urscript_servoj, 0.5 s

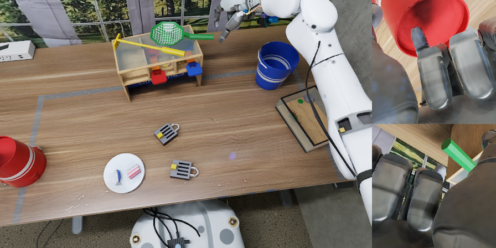R joints -6 -28 -25 -68 -44 6 52, 747 -198 235, 2 10 -99, -100 5 -1, 53, tips -63 -131 235, -59 -195 236, -23 -143 136, -2 -144 133, 17 -150 125. L joints 77 58 -37 -87 34 -54 -40, 418 506 162, 1 17 -98, 100 -7 0, 34, tips -79 141 219, -80 186 221, -45 148 126, -24 151 123, -4 157 116. Camera 158 3 772, 46 -6 -89, -15 -99 -1
servoj([-0.1048, -0.4879, -0.4296, -1.1784, -0.7624, 0.1001, 0.9036]) # right
rq_move(113) # right
set_thumb([-0.063, -0.131, 0.235]) # right
set_index([-0.059, -0.195, 0.236]) # right
set_middle([-0.023, -0.143, 0.136]) # right
set_ring([-0.002, -0.144, 0.133]) # right
set_little([0.017, -0.150, 0.125]) # right
servoj([1.3399, 1.0197, -0.6415, -1.5204, 0.5932, -0.9375, -0.6996]) # left
rq_move(162) # left
set_thumb([-0.079, 0.141, 0.219]) # left
set_index([-0.080, 0.186, 0.221]) # left
set_middle([-0.045, 0.148, 0.126]) # left
set_ring([-0.024, 0.151, 0.123]) # left
set_little([-0.004, 0.157, 0.116]) # left

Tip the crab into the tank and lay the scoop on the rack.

servoj([0.0007, -0.3481, -0.4849, -0.9407, -0.7860, 0.0756, 0.7944]) # right
rq_move(116) # right
set_thumb([-0.063, -0.130, 0.235]) # right
rq_move(164) # left
set_thumb([-0.080, 0.141, 0.220]) # left
set_index([-0.080, 0.187, 0.221]) # left
